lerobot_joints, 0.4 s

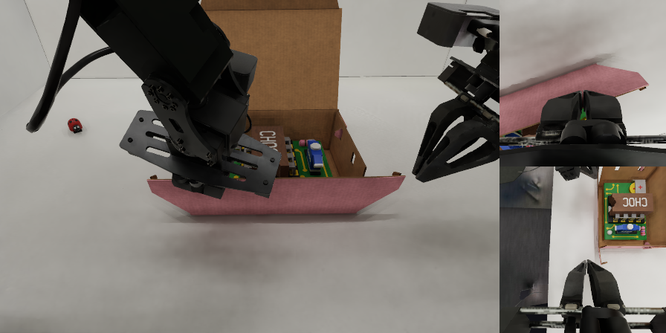R joints 0 -18 67 38 48 -118, 157 -194 121, -1 47 -88, 100 2 0, 0. L joints -74 9 49 49 40 -99, 175 57 77, 49 8 -87, 23 95 22, 0. Camera -110 -3 320, 80 2 -60, 2 -100 -1
{"right_j1.pos": -0.2, "right_j2.pos": -18.1, "right_j3.pos": 66.9, "right_j4.pos": 38.3, "right_j5.pos": 48.0, "right_j6.pos": -118.1, "right_grip.pos": 0, "left_j1.pos": -74.3, "left_j2.pos": 9.1, "left_j3.pos": 48.9, "left_j4.pos": 49.3, "left_j5.pos": 39.7, "left_j6.pos": -99.0, "left_grip.pos": 0}

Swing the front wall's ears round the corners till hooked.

{"right_j1.pos": 0.6, "right_j2.pos": -14.3, "right_j3.pos": 67.8, "right_j4.pos": 41.3, "right_j5.pos": 44.1, "right_j6.pos": -121.7, "right_grip.pos": 0, "left_j1.pos": -66.1, "left_j2.pos": 7.9, "left_j3.pos": 46.5, "left_j4.pos": 29.2, "left_j5.pos": 40.5, "left_j6.pos": -61.4, "left_grip.pos": 29}
